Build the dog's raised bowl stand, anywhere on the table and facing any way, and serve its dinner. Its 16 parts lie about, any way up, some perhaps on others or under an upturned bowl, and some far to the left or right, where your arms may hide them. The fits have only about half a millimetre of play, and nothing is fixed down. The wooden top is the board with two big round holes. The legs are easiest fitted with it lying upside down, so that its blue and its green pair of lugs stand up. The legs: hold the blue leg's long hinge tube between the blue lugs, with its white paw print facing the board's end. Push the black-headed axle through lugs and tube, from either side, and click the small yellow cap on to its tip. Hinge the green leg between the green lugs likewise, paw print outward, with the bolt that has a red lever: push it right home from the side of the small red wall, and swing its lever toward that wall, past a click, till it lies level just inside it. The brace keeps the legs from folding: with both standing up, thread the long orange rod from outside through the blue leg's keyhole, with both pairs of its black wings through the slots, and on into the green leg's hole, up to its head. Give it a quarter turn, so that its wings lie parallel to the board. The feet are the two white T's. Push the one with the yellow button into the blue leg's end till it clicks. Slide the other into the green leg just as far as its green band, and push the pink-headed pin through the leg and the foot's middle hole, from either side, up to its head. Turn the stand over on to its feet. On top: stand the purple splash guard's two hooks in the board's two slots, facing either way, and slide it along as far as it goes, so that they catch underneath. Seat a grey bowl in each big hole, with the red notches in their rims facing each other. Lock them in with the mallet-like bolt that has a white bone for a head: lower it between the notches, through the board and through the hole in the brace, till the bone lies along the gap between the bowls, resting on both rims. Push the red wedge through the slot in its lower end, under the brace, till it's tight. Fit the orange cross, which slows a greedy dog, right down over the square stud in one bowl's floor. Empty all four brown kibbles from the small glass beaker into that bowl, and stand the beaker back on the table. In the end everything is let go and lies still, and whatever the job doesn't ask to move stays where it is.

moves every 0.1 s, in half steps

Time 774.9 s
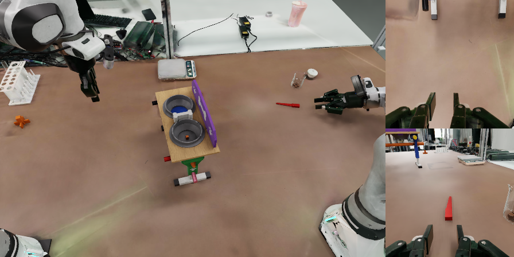C552 R642706447407532517518501598038e708630327 L425639392499600500524500403029e371547285

R497498508
R497498508
R497498508
R497498508
R498498506
R500498507
R501498506
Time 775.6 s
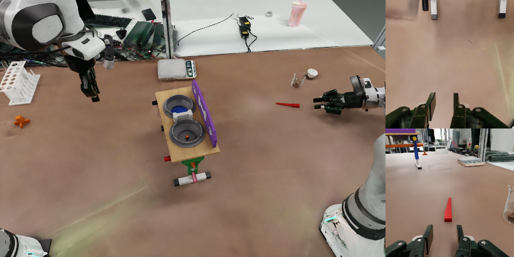C552 R641706447407531517518500598038e708631327 L425639392499600500524500403029e371547285

R504496505
R505498503
R506500502
R504500501
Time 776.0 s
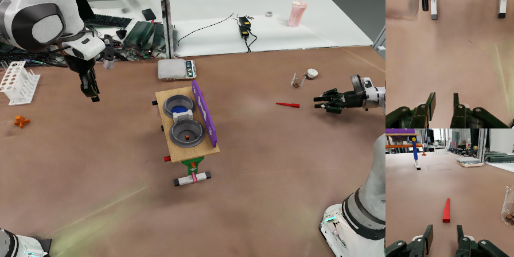C552 R641705448407531518519500598038e708631327 L425639392499600500524500403029e371547285

hold
Re497474515
Re493448529
R499502494e489422543
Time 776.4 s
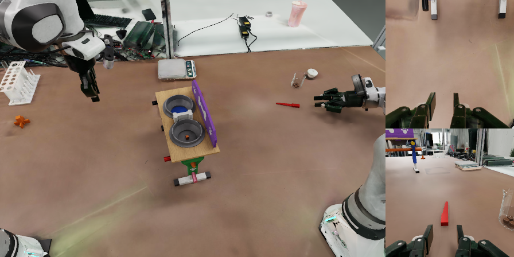C552 R641704449406527520520499598038e708630328 L425639392499600500524500403029e371547285

R503512492496496495500e481398557
R507514490495496489500e473380566
R510508492494496487500e465376571
R512500493496496488500e460380567
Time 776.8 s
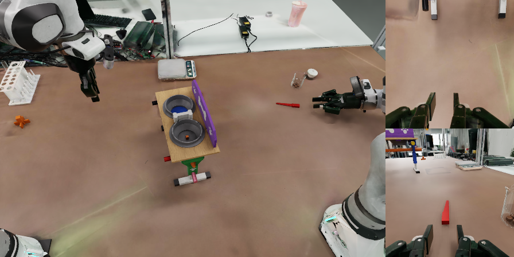C552 R640706448406528519519500598038e705618336 L425639392499600500524500403029e371547285

R512496493498496492500e456396562
R509498494e455414557
R506504494e456434552
R501508498e456450552
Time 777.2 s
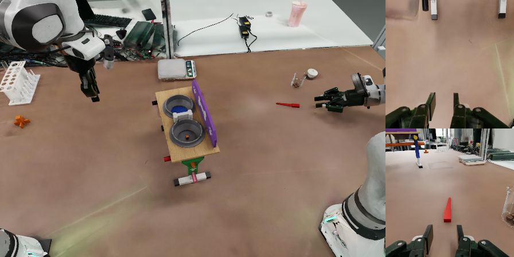C552 R642705447407533516517500599038e697603346 L425639392499600500524500403029e371547285

R497510501501504506500e455460554
R495508504501504506500e450462558
R496502507e440460561
R498496506e431454565
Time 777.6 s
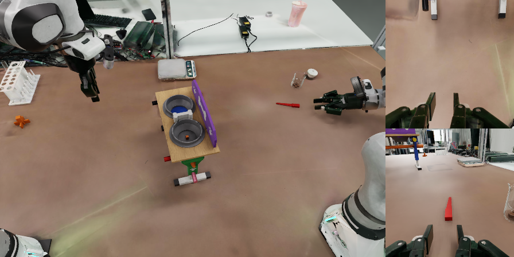C552 R641707447406530518519501598038e690597354 L425639392499600500524500403029e371547285

R503492507e424452565
R504490505e419452564
R503492502e417460560
R502496501e431472550
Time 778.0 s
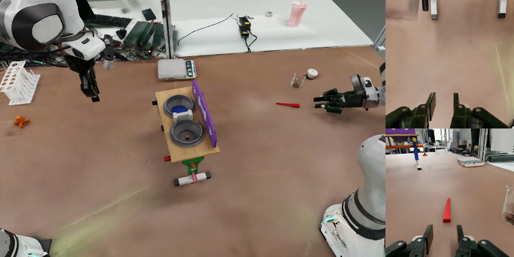C552 R641705448406531517518501598038e680591362 L425639392499600500524500403029e371547285

hold
R503506499
R504506498
R506504499
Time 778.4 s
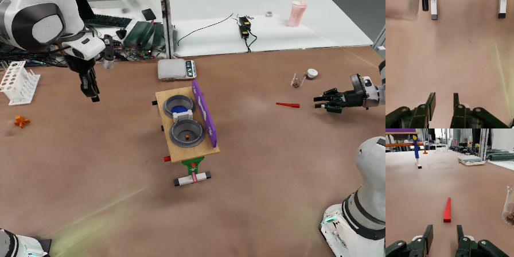C552 R642705447407532517518500598038e675589366 L425639392499600500524500403029e371547285

R503504499
R497504501
R493504503
R495502504
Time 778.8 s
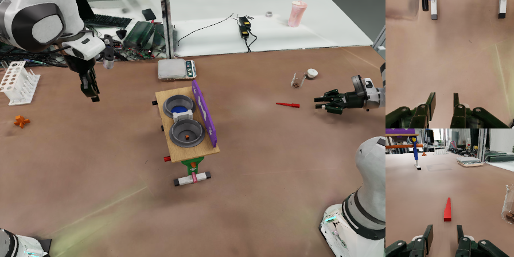C552 R642706447407531518519501598038e675590366 L425639392499600500524500403029e371547285

R498500503
R498500503
R499498504
R499498504
R499498504
hold
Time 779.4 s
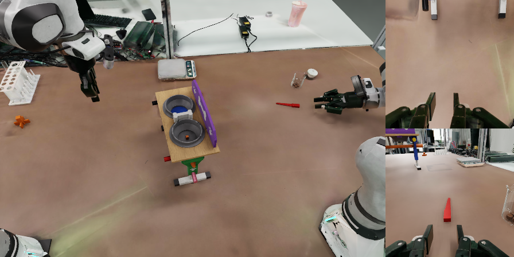C552 R642706447406531518519500598038e675590366 L425639392499600500524500403029e371547285

hold
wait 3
R478508505
R456516509
R438522514
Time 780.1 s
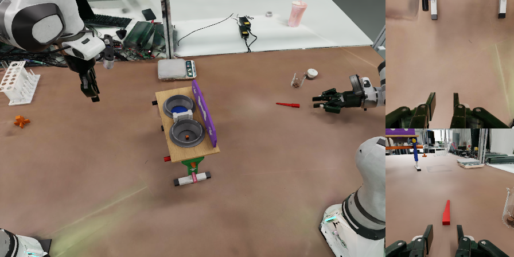C552 R639705449406529517518500598038e675590367 L425639392499600500524500403029e371547285

R433530514e514516500
R441530509e523516491
R456524502
R472520491
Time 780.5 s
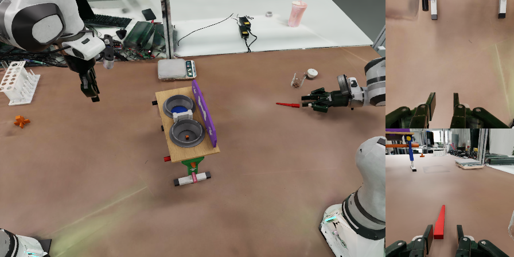C552 R629708453406529519519499598038e676593368 L425639392499600500524500403029e371547285

R482518483495498497500
R488516482493498496500e538512472
R485516483494498494500e543514468
R484514485495498497500
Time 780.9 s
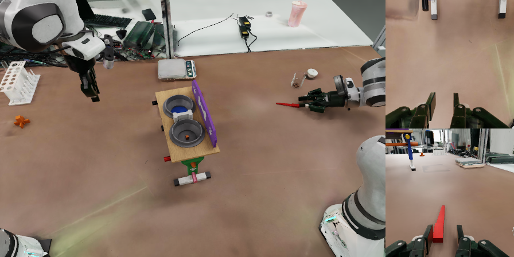C552 R626709453406529519519499598038e678595367 L425639392499600500524500403029e371547285

R489512483
R492516480495498497500
R490518479494496494500e526510479
R489516481494496494500e527510477
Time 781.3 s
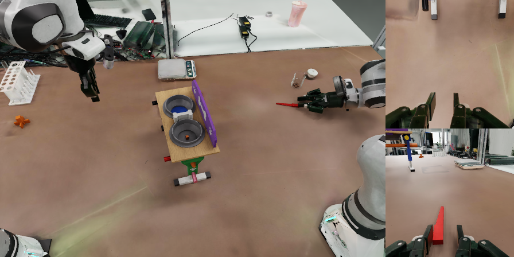C552 R625710454406528519519499598038e681597365 L425639392499600500524500403029e371547285

R491512482494496494500
R493512481493498496500
R497512479494498494500
R497514479494498494500
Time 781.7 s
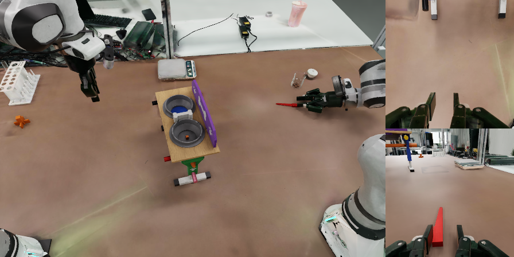C552 R625710454406528519520499598038e683598364 L425639392499600500524500403029e371547285

R495512478494496494500
R495512478494496494500
R496508481495498497500
R499506487
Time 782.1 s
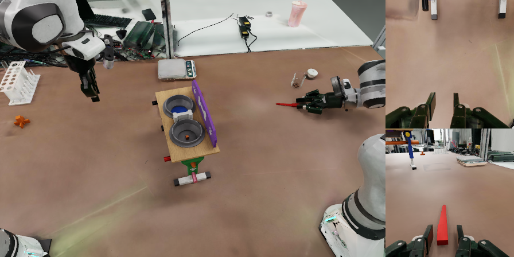C552 R624711452406530518518500598038e683597363 L425639392499600500524500403029e371547285

R501502491
R502502497
hold
hold
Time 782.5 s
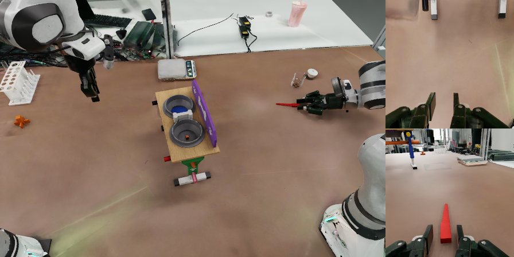C552 R624711451406530517519501598038e684597362 L425639392499600500524500403029e371547285

hold
hold
R499502502501500498462
R499502502501500498462
R499500502500500500463
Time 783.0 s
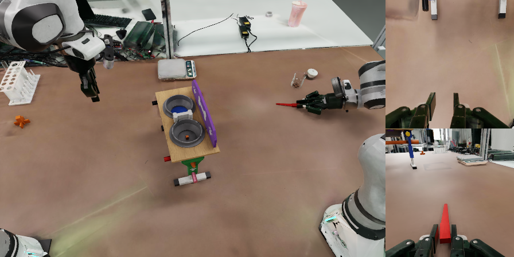C552 R624711451406531518519501598019e684597362 L425639392499600500524500403029e371547285

R498500499500500500478
R498500499500500500485
R498500499500500500485
R498500499500500500485
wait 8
R502472501 L508504498496492495500
R502444501 L515510496492484490500
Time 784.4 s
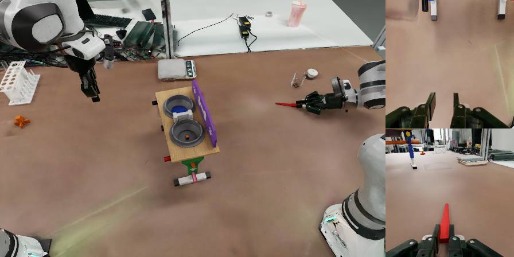C552 R624711451406531517519501598016e684597362 L425639392501600499525499403029e371547286

R498414499490508508490 L521516494486474486471
R496388495480514516490 L525522495481466482471
R498402492482514517490 L520520499482472488471
R492406483477518521490 L522524500477468487488
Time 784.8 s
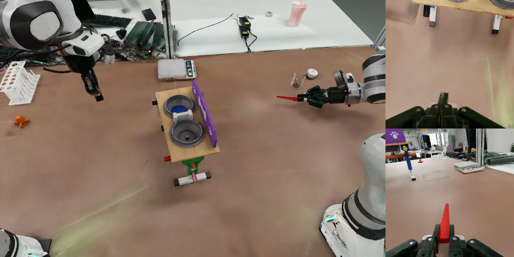C552 R623701452406528519522509597016e682591360 L428640390510599494536491407000e371547287

R482410476472520527490 L524526499474464485500
R467416471465522532490 L530526498468460483500
R457422467461520534490 L530524498465458484500
R449434464459518533490 L529522500462458485500
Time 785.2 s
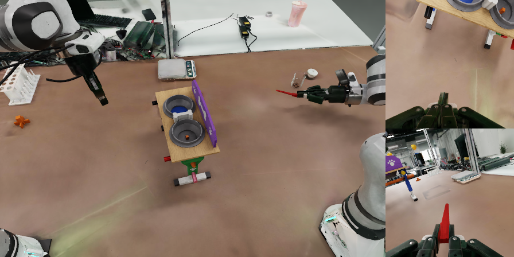C552 R617692448405518524528529592016e682586356 L431643389521597485552476418000e371547290

R446444462456516533490 L531520501462458485500
R446452462455512532490 L529516503461458486500
R448458463454510530490 L529516503461458486500
R452462468452508528490 L529514503460458488500
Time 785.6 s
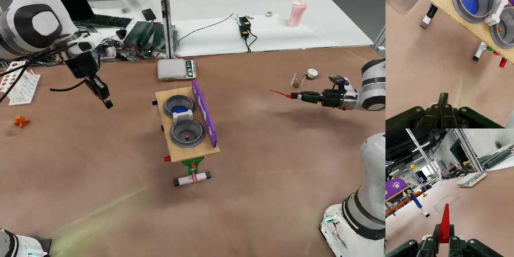C552 R608689442404510524526553581016e681584355 L435646388533591477564460435000e371547295

R452464471452508526490 L531514501459460490500
R456466473450506525490 L531514501457460489500
R456468473451504523490 L529514503456460490500
R456470476451502520490 L528514502456462490500
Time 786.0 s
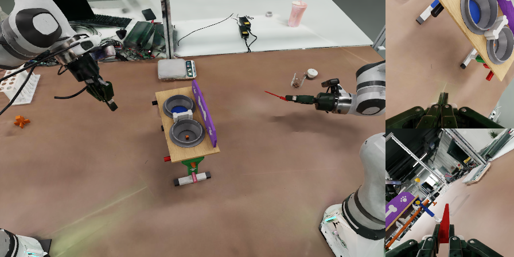C552 R600687437403505523520574564016e680583355 L438648387545584470573446457000e371548299

R457472479449500519490 L527514503455462492500
R457474479448498516490 L528512502455462492500
R458474480448498514490 L528512502454462494500
R460474481448498514490 L528512502454464494500
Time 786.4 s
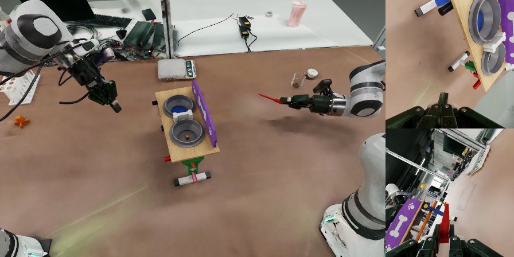C552 R593687433402504520512590542016e678583357 L441650387556576466576437483000e371548304

R462474482447498511490 L526514500454464494500
R463476483447498511490 L524516499452464492500
R465476484447498508490 L524516497451464494500
R465476484447500508490 L523518494450466496500
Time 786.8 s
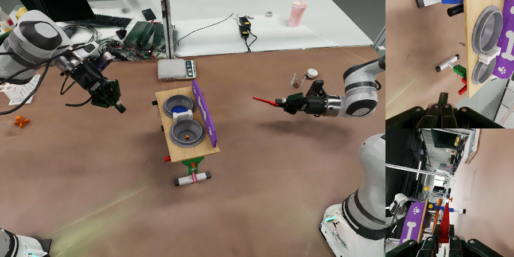C552 R587686429401505515507598516016e675581359 L445651387565566464574433510000e371549308

R465476484448500506490 L523518491450466496500
R467478485448500506490 L521518490450466496500
R467480485446500505490 L521518490450466496500
R468480486447500504490 L520518487450466496500
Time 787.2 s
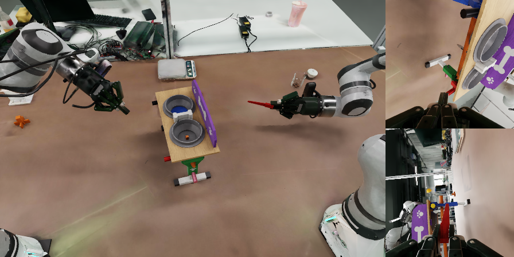C552 R581686426401506512504599489016e672580360 L448653387574557465567436537000e370550312

R467480488446500502490 L520518487450468496500
R469482489446500502490 L520518487450468496500
R471482490447502501490 L520518487450470496500
R479484496464502500490 L514516490461478498500
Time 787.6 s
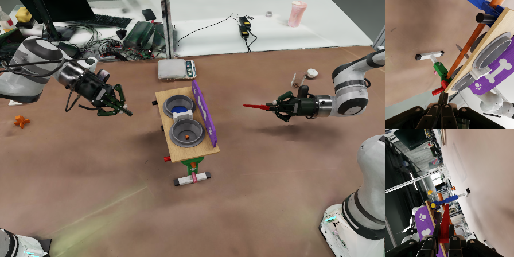C552 R576685423401507507504593463016e669578361 L450655386581548467558444559000e370551313

R483484496467504500490 L514514490463482497500
R485486497467504500490 L514512493465482498500
R484486499467504500490 L516512494465482498500
R489486502477504499490 L513512492471488497500
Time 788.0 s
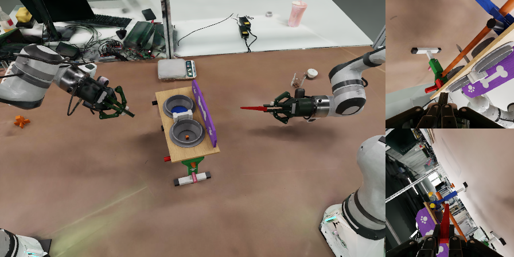C552 R574685421400508505504585448016e667577362 L452655386585544470551452571000e370551314

R488486504477504499490 L513514492472488498500
R488488504477504499490 L512514493471486497500
R487488501472504498490 L514514493468484498500
R487488501475504498490e469476496 L514514493471486497500
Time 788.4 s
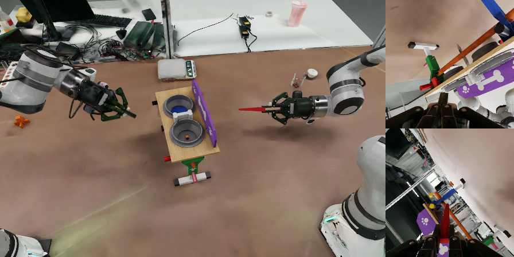C552 R572685420400508504504578438016e666577362 L453656385587540472544459580000e370551315

R491488503482506498490 L512514493477492499500
R496488507489506498490 L508512496484496499500
R502490508495506497490 L507510497488498499500
R505490511497506498490 L507508497488500499500
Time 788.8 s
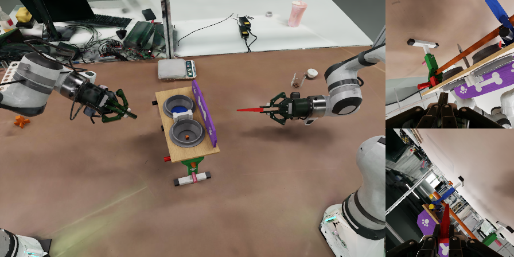C552 R570684419400508503504575434016e664576362 L454657385588538473542462583000e370552316

R507492512498506499490 L507508497490500501500
R507492512 L507508497491500499500
R504492508 L507504497494502498500
R502492504 L506500499
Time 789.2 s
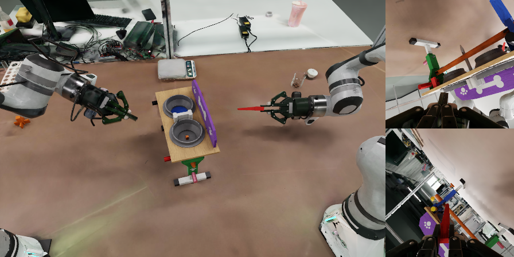C552 R571684420401509506503574433016e663575362 L454658384588537472541465584000e370552317

R500492500 L504496501
R500492500 L505494503
R501494498 L504494505
R500498500 L503496502
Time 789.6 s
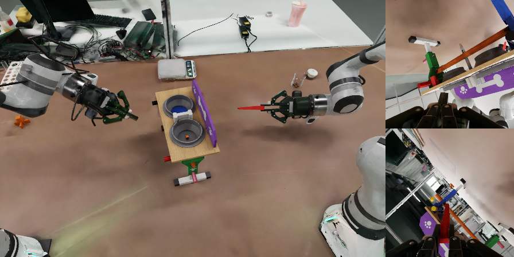C552 R571683420401510506504574433016e662574361 L454658385589536471541466584000e370552318

hold
hold
L497502498
L497502498
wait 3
R491502496484500502490 L504506498487490501500
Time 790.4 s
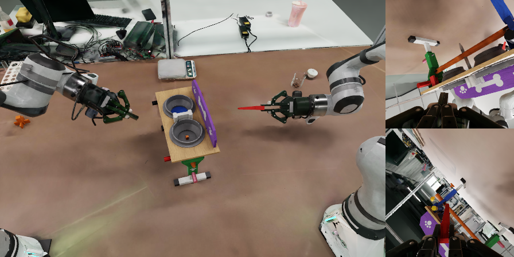C552 R571683420401509506503574433016e662574361 L455657385589536471541466584000e370553318

R481502490468500501490 L509510497476482501500
R471502486457500500490 L517512497465472498500
R466502482450498500490 L522516493461468498500
R464502481448500499490 L521520490459466497500
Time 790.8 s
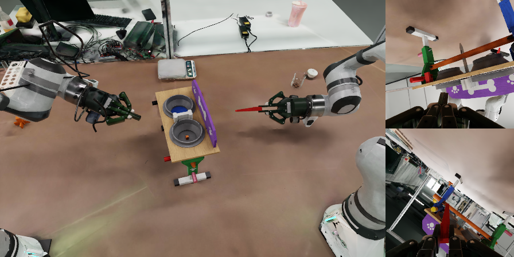C552 R567683418400509503503558418016e660574362 L457658385592530476531481593000e371553319

R466502482446500498490 L521522490458466498500
R468502483447500496490 L523522491457466500500
R471504483447500496490 L523524491458466501500
R471504483447502496490 L524524492458466501500
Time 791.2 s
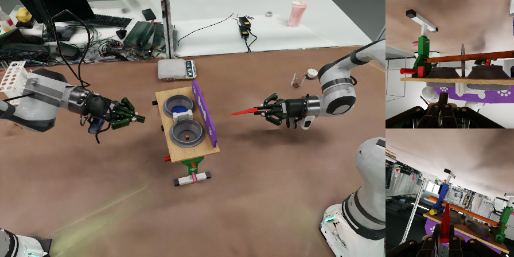C552 R563683416400509500503533405016e658574364 L461660385596523484516502599000e371554320

R471504483447502496490 L525524490458466501500
R469504482448502495490 L525526490458466501500
R469506482448502495490 L525526490456468502500
R469506482448502495490 L528526490456468502500
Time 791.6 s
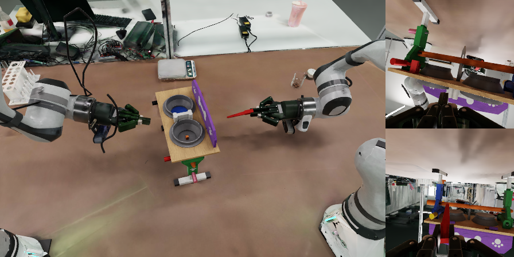C552 R559683413400508499502509400016e656574365 L464662385598520494502521598000e372554320

R467506481448502495490 L530526491457468500500
R467506481447502494490 L537522495466472501500
R467508481447502494490 L543520497474480502500
R467508481448504495490 L531516497485488504500
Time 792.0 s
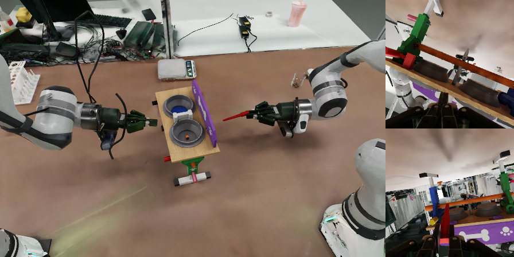C552 R554683410400507497501477403016e654574366 L471664385598517503490539591000e374554321

R467508481448504495490 L518512498492492504500
R466508480447504496490 L506510502495494504500
R466508480447504496490 L499508504497494505500
R464508481447504496490 L499508504498496503500
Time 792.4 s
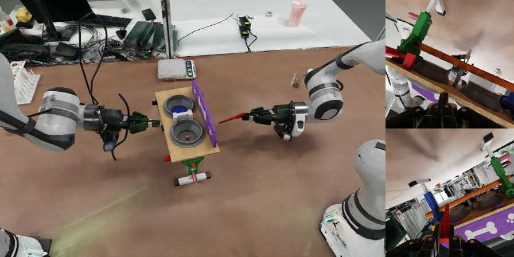C552 R549682408400506497500452412016e652573367 L472664384598518504489542590000e375554321

R463508480447502496490 L499508504499496504500
R463508480446502498490 L502506501
R462510482448504499490 L500504500
R460510481447504501490
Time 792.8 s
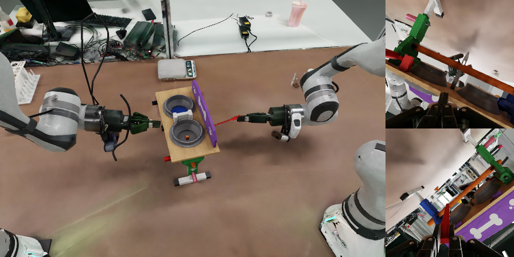C552 R545682405400505497499430429016e650573368 L473665384598519505487542590000e375554321

R458512480447504501490
R458512480447504501490 L496498502
R458512480446506502490 L497498501
R457514479446506502490
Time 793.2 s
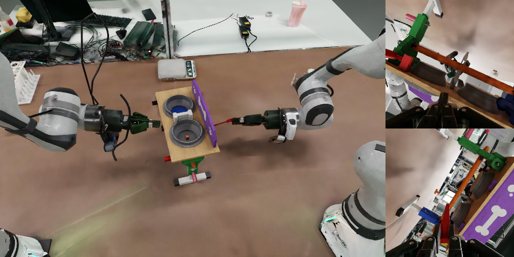C552 R539682402400503498499413451016e649575369 L472665385598520506486542590000e375554321

R455514477446506502490
R453514476447504504490
R451514477446504505490
R449512479449504505490
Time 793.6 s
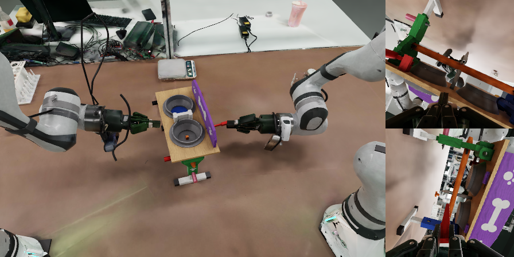C552 R534683399400500500500403476016e648577372 L473665385598519506487542590000e375554321

R452512482452504504490e498532528
R458510484462504503490
R464508488473502501490
R469506492483500501490
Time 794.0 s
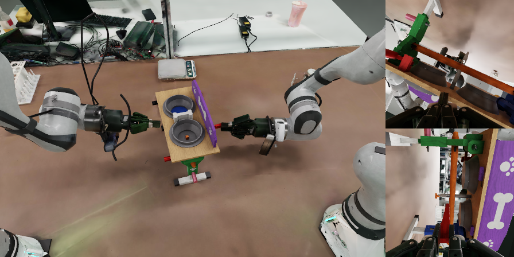C552 R528684397400498502502400495016e647580375 L473665385598519506487542590000e375554321

R471506493488500499490
R472506496491500499490
R472506496493500500490
R470506495493500500490
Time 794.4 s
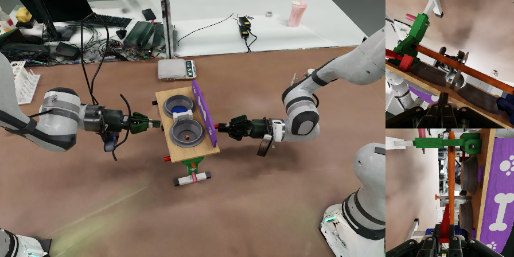C552 R526684396400497503503400499016e646580375 L473665385598519506487542590000e375554321

R475506498
R480506501
R485506504
R487506506
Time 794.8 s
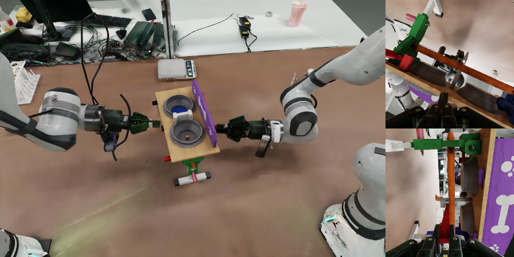C552 R524684395400498502502400501016e646581376 L473665385598519506487542590000e375554321

R488504507
R491502506
R497502505
hold
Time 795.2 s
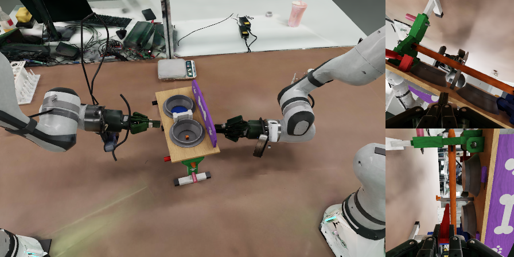C552 R522685395400498502502400502016e646583377 L473665385598519506487542590000e375554321

R504500501
R506498499
R506498499
R504498498
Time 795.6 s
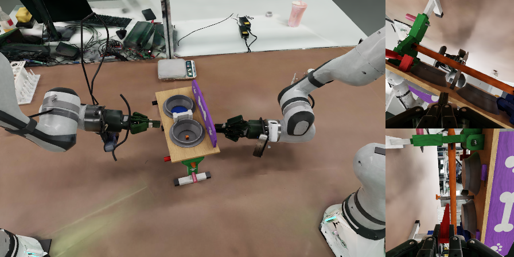C552 R523685396400498503502400502016e647583378 L473665385598519506487542590000e375554321

R503498495
R502498494
R502498494
R502498494
R502500494
R503500495
R503500495
R503500495
R503500495
R503500495
R502500497
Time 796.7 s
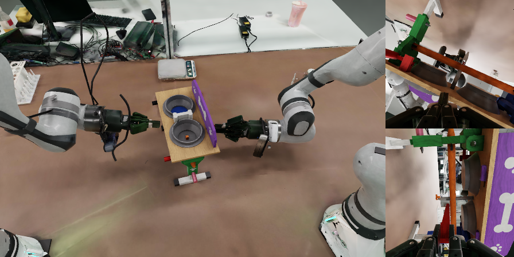C552 R523685396400497503503400502016e647583377 L472665385598520506487541590000e375554320

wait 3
R497498498
R489498498
R483498496
R479498496502502501490
